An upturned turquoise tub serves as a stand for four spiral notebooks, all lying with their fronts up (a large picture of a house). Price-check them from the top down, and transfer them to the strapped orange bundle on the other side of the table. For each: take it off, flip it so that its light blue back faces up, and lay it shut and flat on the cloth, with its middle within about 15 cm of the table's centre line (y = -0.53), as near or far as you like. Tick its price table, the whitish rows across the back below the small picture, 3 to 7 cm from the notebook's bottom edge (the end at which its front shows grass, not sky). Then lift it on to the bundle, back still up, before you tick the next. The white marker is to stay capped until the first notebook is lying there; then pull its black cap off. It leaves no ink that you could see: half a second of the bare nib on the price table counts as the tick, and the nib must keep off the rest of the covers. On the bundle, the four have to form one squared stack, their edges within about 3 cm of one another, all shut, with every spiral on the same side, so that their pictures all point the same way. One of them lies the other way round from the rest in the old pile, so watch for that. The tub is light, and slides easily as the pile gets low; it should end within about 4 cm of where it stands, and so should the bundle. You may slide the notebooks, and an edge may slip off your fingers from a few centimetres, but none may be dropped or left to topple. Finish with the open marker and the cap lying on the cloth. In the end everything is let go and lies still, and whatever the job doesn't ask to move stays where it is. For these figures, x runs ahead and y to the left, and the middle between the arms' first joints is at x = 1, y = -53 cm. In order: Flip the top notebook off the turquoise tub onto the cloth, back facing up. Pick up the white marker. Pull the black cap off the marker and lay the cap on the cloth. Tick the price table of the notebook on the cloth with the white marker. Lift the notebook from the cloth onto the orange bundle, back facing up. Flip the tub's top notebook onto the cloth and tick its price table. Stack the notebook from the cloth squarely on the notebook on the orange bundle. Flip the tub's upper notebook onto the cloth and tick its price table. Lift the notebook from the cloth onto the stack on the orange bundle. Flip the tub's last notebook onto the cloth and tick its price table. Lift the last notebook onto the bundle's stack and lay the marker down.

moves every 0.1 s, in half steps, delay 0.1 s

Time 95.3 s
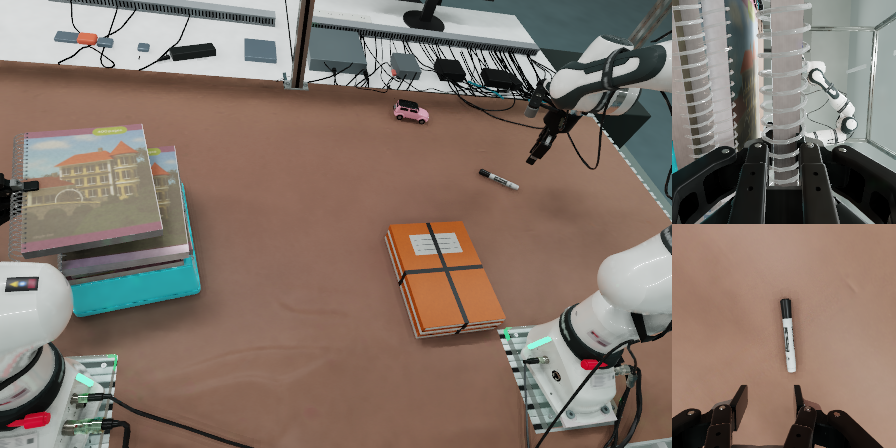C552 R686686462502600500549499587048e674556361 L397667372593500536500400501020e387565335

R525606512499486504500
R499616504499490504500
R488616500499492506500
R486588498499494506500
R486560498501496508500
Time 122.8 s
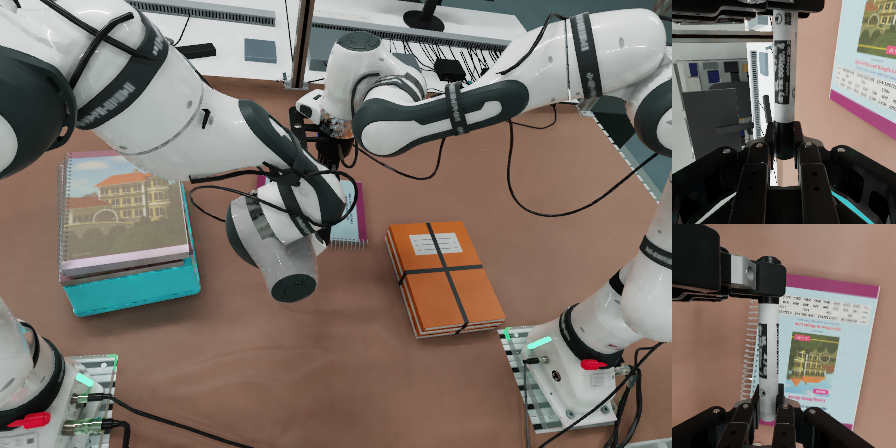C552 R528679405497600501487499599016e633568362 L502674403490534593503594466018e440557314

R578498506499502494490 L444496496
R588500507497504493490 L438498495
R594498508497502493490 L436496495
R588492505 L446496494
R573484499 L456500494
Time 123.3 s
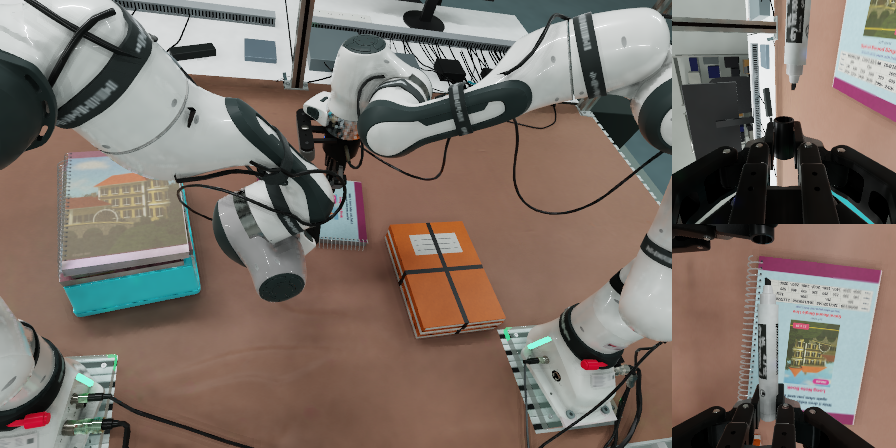C552 R533682407500600500489500599016e635567362 L496673403489534594505594467018e437556312

R560478491 L462508494
R550476487 L470512496
R543476486 L478514499
R540478488 L482516499
R538480488 L484516500
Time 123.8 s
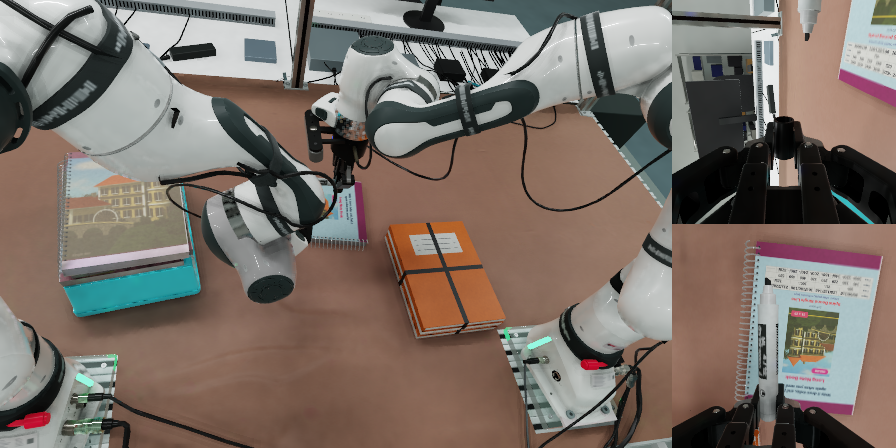C552 R537682408501600501489499599016e637566361 L493672402489532594505595468018e435555310

R536480487 L484516500
R534482489 L484516500
R528484488 L486512502
R518490489 L490508501
R507496491 L496502499
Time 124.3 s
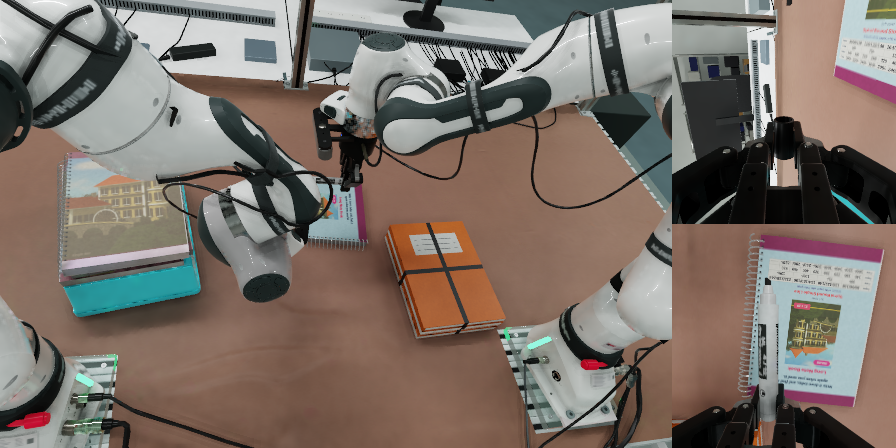C552 R542680407500600500488500599016e640563360 L491674402489534593504594466018e435555310

R499500494
R494504497
R492504501
R491504503
R491504503
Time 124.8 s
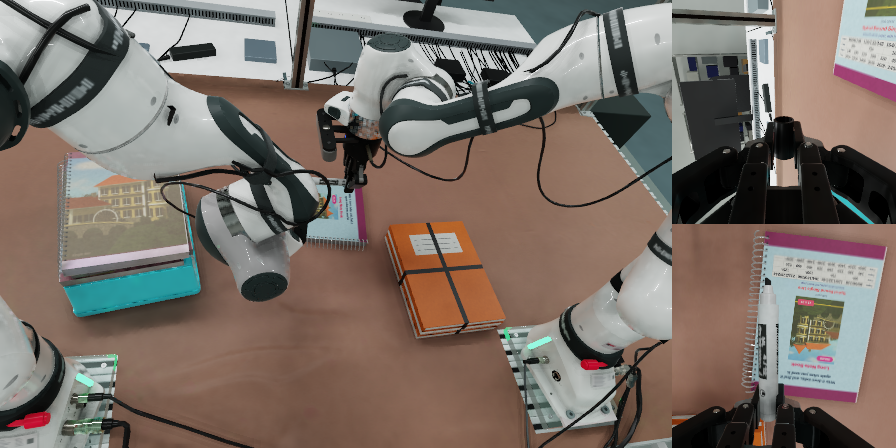C552 R543679406500600500488500599016e641562358 L490674402489534593504594466018e434554310

R493504503
R493504503
R493504503
R493504503
R491504503
R491502503
R493500503
R495500503
R498498502
hold
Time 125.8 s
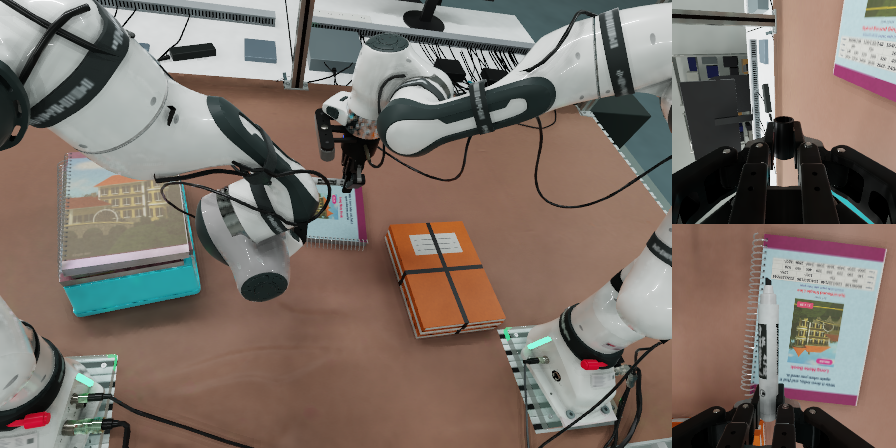C552 R542679406500600499488501599016e641563359 L491674402489534593504594466018e434554310

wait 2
R504500499
R504500499
R506500501500504498490 L501504494
R508498503500508498490 L502508486496498499490
R514496516501530496490 L510530447488492498490
R522494530499552494490 L514550409479486495490
R528490543499572492490 L521570372469480493490
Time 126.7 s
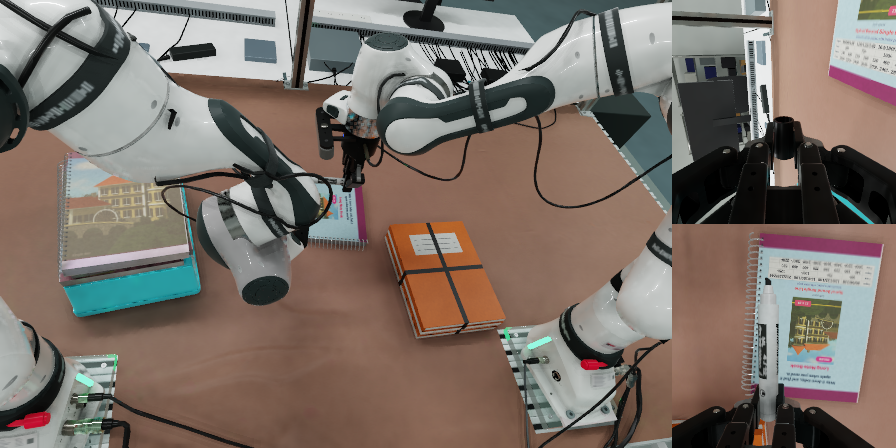C552 R543679407501600499498501600016e640563360 L492676397488538592506592462018e435554309

R531490551498582490490 L526582352463476492490
R531492553498586490490 L525590346461474492490
R529494553498588490490 L527596348458474494490
R522496544494594489490 L523598372451478493490
R515496535490598488490 L524598392443482489490
